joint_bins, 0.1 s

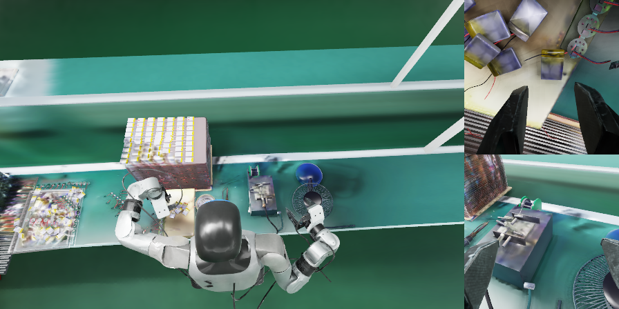R joints 17 -16 -71 -39 21 48 83, 164 -281 181, 89 38 -27, 38 -92 -5, 82. L joints -45 74 -35 14 11 -62 -91, 236 248 75, -4 -1 -100, -36 93 0, 34. Camera -121 -16 1073, 50 -3 -86, -6 -100 0

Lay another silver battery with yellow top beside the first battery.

128 128 128 128 128 128 128 255 129 125 129 132 133 125 131 103
